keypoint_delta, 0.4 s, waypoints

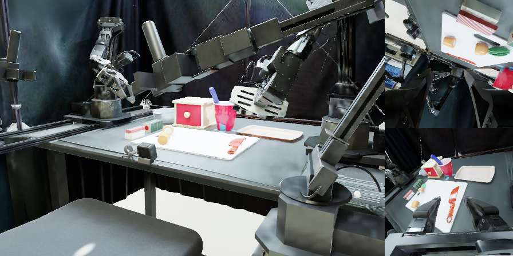R 166 154 910, -8 32 94, 95 30 -2, 60. L -228 143 1104, 67 52 -52, 37 38 85, 50. Camera 287, 0 22 98, 100 0 0

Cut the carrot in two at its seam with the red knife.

R501498498494499499502501501 L500500500503502504500498496
